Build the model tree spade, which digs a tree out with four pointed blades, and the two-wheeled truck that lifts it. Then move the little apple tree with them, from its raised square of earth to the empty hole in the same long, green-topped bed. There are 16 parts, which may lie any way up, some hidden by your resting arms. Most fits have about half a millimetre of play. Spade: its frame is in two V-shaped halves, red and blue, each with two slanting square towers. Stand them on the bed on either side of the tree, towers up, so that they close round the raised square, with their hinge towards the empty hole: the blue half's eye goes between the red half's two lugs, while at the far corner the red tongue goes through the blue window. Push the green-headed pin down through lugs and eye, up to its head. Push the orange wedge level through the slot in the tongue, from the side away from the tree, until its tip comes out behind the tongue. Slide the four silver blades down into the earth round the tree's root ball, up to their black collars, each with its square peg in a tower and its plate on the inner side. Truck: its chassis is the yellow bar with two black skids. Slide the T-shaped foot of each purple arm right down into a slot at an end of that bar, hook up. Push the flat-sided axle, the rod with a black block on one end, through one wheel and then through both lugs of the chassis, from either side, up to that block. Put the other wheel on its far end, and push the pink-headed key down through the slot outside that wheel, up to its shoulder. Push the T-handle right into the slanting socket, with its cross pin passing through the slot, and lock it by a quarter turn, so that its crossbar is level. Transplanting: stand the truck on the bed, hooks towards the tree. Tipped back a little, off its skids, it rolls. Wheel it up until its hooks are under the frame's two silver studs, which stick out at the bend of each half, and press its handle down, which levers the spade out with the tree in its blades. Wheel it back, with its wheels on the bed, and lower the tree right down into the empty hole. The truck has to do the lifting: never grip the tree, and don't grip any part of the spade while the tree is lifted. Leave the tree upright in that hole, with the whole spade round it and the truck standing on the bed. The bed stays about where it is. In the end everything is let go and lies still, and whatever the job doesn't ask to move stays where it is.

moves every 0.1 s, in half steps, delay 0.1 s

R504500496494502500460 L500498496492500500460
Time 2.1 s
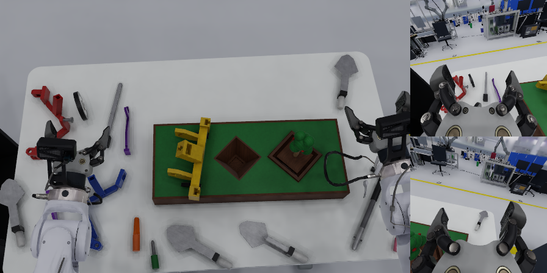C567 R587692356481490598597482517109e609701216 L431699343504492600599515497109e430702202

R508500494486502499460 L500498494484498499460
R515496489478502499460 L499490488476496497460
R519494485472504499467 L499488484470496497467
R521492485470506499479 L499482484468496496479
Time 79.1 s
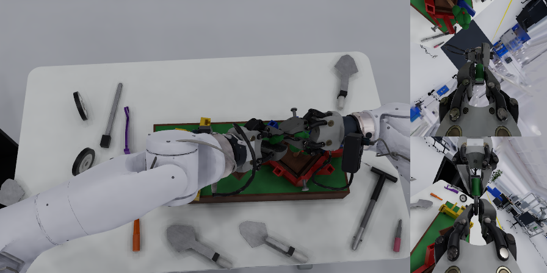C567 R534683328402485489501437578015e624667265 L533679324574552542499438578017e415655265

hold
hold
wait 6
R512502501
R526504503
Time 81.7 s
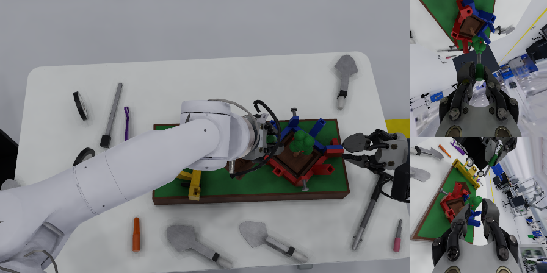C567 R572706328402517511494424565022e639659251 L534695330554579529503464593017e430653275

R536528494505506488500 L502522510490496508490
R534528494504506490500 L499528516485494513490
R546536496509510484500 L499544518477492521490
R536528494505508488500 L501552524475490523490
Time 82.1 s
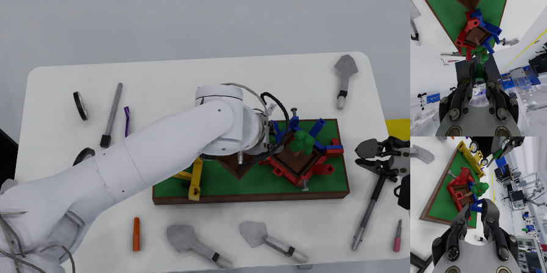C567 R581712328405526518490422561022e642657247 L534702332545587521502476597017e438653278

R510510494 L499552524475490523490
L497532518485494513490
L497526514490494510490e542512502
L497530512488494509490e546514500
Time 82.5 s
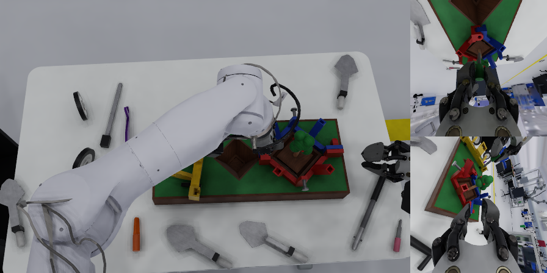C567 R584715327406529520489421561022e643656245 L534711336532594510499490600017e452652281

L506530506488496507490
L500524508492496508490
L498512504496498504490
L498510502
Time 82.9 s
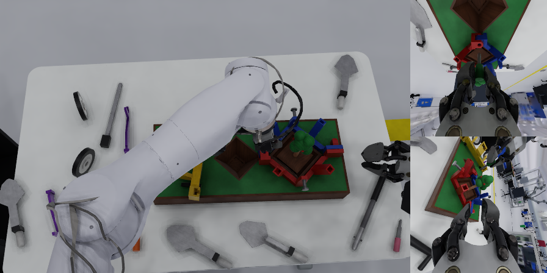C567 R584715327407529520489421561022e643656245 L535716337527596504496497600017e460653281

L498514502498500502490
L500516500
L502516500
L500516500498500502490
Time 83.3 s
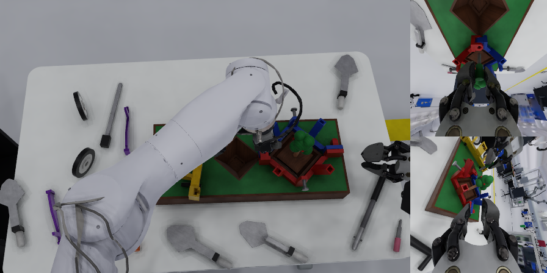C567 R584715327407529520489421561022e643656245 L535718337526596503496498600017e461653281

L498514500
L500506500
hold
hold
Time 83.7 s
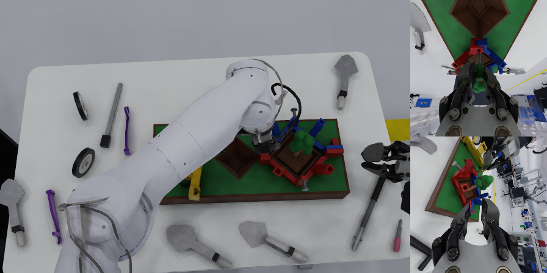C567 R584715327407529520489421561022e643656245 L534720338526597502496499600017e463654281

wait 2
L502506498
L502510500502500502490
L500512500
L500510498
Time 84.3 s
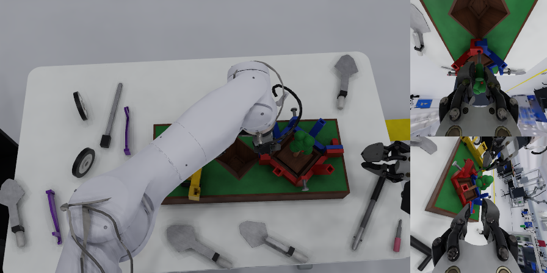C567 R584715327407529520489421561022e643656245 L535721338525597503496498600017e463654280

L498510500
L500508500
L500508500
L500508498
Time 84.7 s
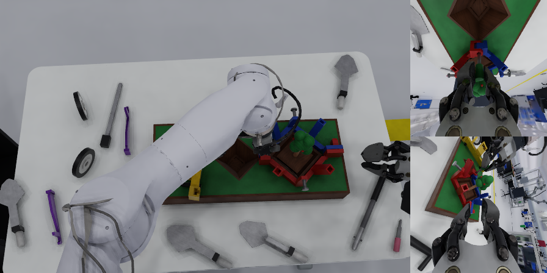C567 R584715327407529520489421561022e643656245 L535723338525597503496498600017e463655280

L500512500
L500514500
L500512498
L500512498
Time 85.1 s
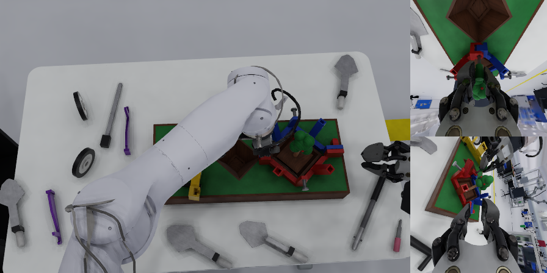C567 R584715327407529520489421561022e643656245 L535725338525597503496498600017e464656280

L500514500
L500512500
L500510500
L500512498
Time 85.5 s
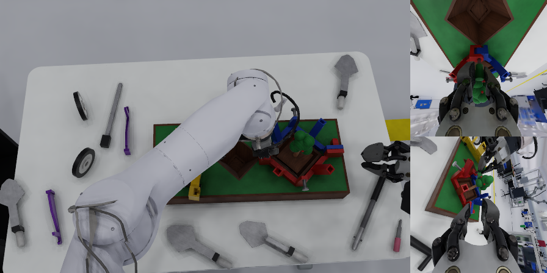C567 R584715327407529520489421561022e643656245 L535727338525597503496498600017e464657280

L500512498
L500512500
L500514500
L500510498
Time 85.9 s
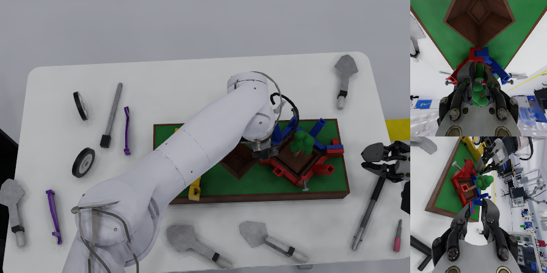C567 R584715327407529520489421561022e643656245 L535730338525597503496498600017e465658279

L498508498
L500510500
L500512500
L498512500
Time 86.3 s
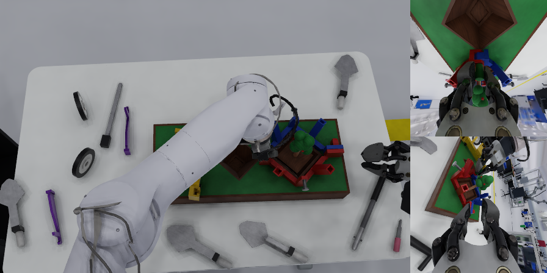C567 R584715327407529520489421561022e643656245 L535731338525597503496498600017e466658279

L500500500
L500500500
hold
hold
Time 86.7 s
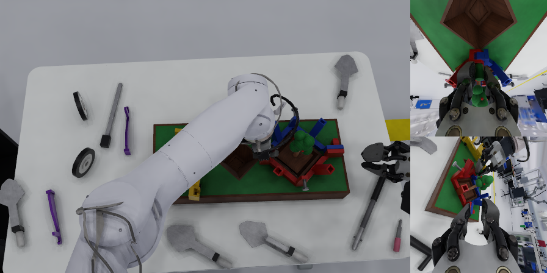C567 R584715327407529520489421561022e643656245 L535731338525597503496498600017e466658279

hold
hold
L498500500500500498514
L498500500500500498514
L498502500500500500512
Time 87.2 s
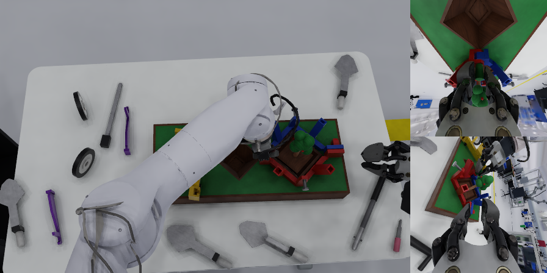C567 R584715327407529520489421561022e643656245 L535731338525597503496498600023e466658279

hold
hold
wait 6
L498488500
L494476500
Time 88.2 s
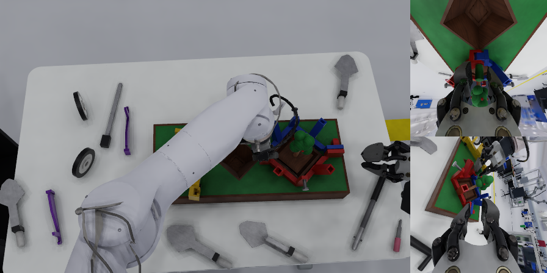C567 R584715327407529520489421561022e643656245 L535731338525597503496498600030e465658279

L492458502
L490446500
L498446500506508496500
L504452500510514494500
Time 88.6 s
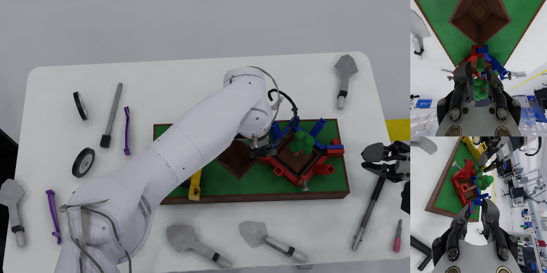C567 R584715327407529520489421561022e643656245 L533724337525597503497498600030e461656280

L514462499514520495500
L522468499518526493500
L528472495518528491500
L524474495518528491500
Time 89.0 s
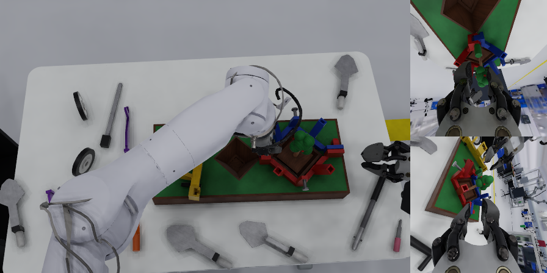C567 R584715327407529520489421561022e643656245 L536716337531595509512486598030e456654281

L524472497520530491500
L524472497520530491500
L526472495518528491500
L526472495518528491500e488474505
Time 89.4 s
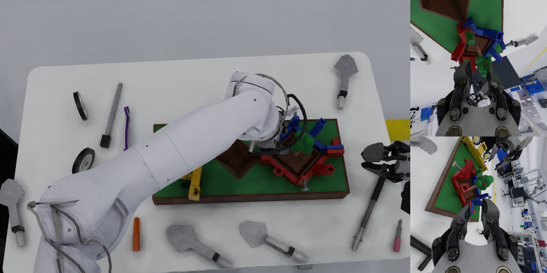C567 R584715327407529520489421561022e643656245 L541712336540590515531471590030e452653281

L526474495518528491500e488466505
L520476501520528495500
L522476499520528495500
L524474495518528493500
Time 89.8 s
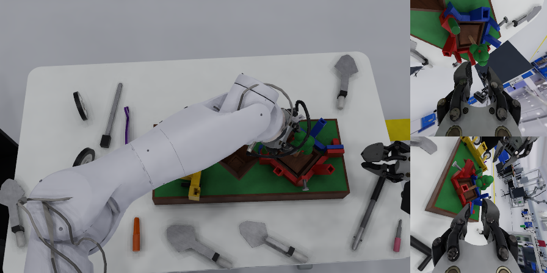C567 R584715327407529520489421561022e643656245 L546707336549585518547457577030e450649281

L522474495518528491500e492460506
L522474497518528491500e494450506
L516476501522528495500
L520476499520526495500
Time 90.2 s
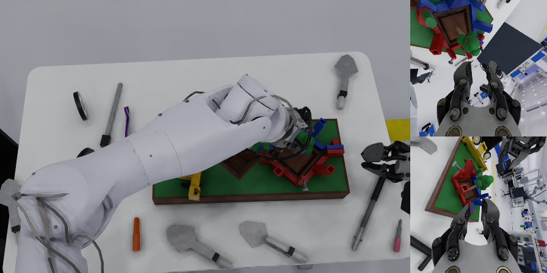C567 R584715327407529520489421561022e643656245 L551701335559579518558443559030e449643282

L518480499516522495500
L516482501512518495500
L508490500506510498500e506476502
L502496502e504480502
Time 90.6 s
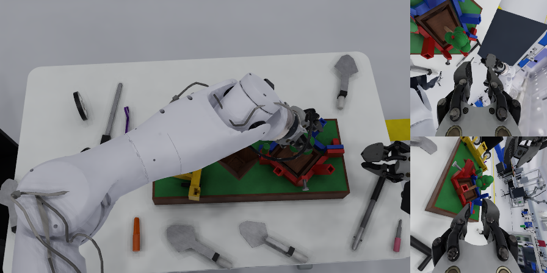C567 R584715327407529520489421561022e643656245 L555698334565575516563436543030e449640282

hold
hold
L502496502
L502496502
hold
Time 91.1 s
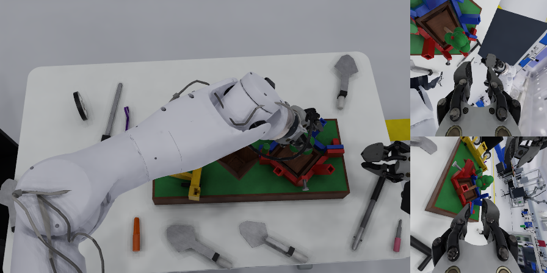C567 R584715327407529520489421561022e643656245 L555698335564575517564436542030e449638282

hold
hold
R500486500500500500515
R500474500500500500515
R502450502500500500509
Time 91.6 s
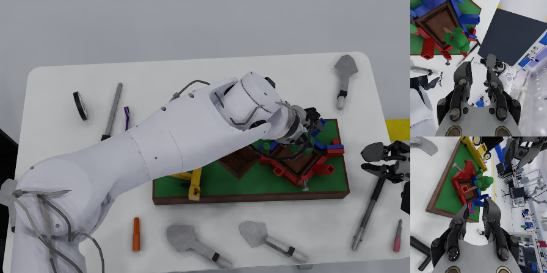C567 R584714327406529520489422561031e643655245 L555698335564575517564436542030e450638282

R502434502
R502424504
R502424502
R502436502
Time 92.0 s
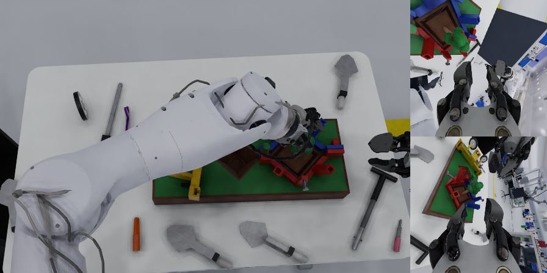C567 R584701326406529520488422562036e646650242 L555698335564575517564436542030e450638282

R504450502
R502474502
R502490502
hold
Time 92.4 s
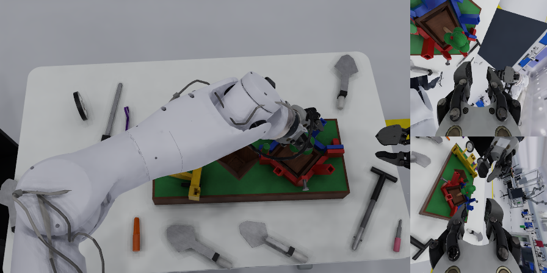C567 R584693327406529520488422561036e647647240 L555698335564575517564436542030e450638282

hold
R500496504e500500500
R495490512502502502500e500500502
R487480521506506506500e498498506
R479472531508510510500e498498508
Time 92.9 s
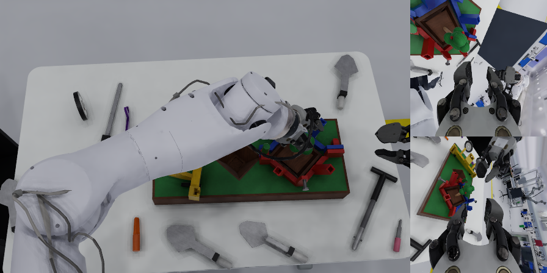C567 R583692328406528522490421560036e647647241 L555698335564575517564436542030e450638282

R472462537507510512500e497498512
R466454544507512514500e495496516
R463446552507516516500e495494518
R461438558507518518500e493494520
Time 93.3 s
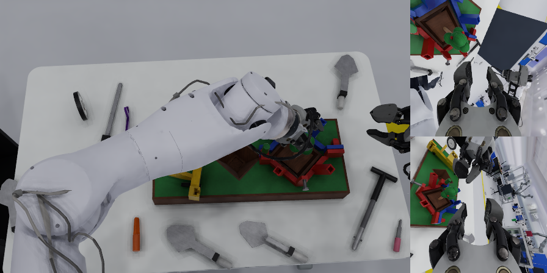C567 R578684337407517532504417556036e646646243 L555698335564575517564436542030e450638282

R463432562507520518500e493492522
R465428564503522520500e493488524
R467428566499524522500e491484526
R471430567497526522500e491480526
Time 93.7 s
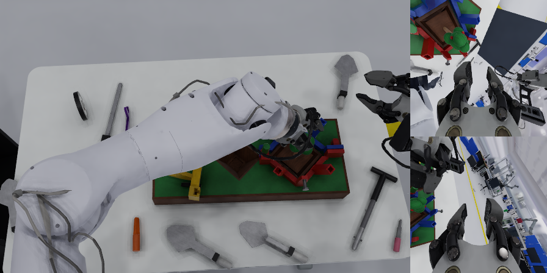C567 R571670351412503548526418551036e645644247 L555698335564575517564436542030e450638282

R477434565493528522500e491476526
R481440563487530521500e491472526
R487450561483530519500e489470525
R491462556477530519500e489466523
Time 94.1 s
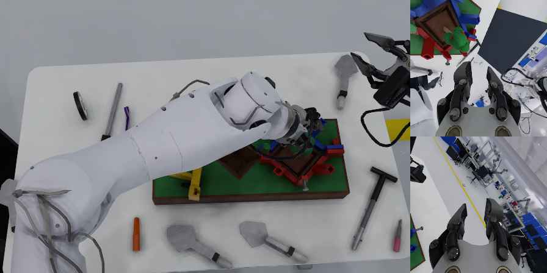C567 R568657366426494567550429549036e643639253 L555698335564575517564436542030e450638282

R498474550473532517500e489462522
R502488542469530515500e489458520
R506502532463530512500e487456515
R515516521459532510500e489452512
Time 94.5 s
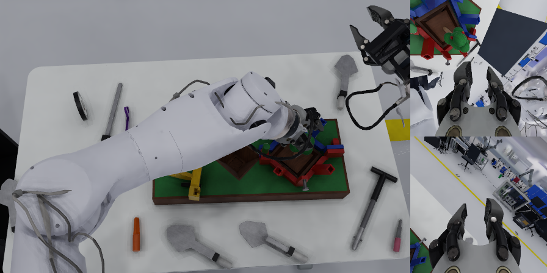C567 R569655377446503584571448548036e640632257 L555698335564575517564436542030e450638282

R518526507460530508500e490450508
R522536495456530506500e488450505
R527542481454530504500e490450502
R530544467454528504500e490450496
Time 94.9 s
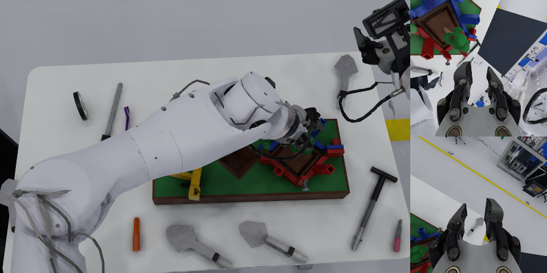C567 R575663378466530589585468543036e638622258 L555698335564575517564436542030e450638282

R532548455454528504500e490452494
R535546446454528502500e490454490
R533542435454526502500e491454488
R531534429456526504500e493458484
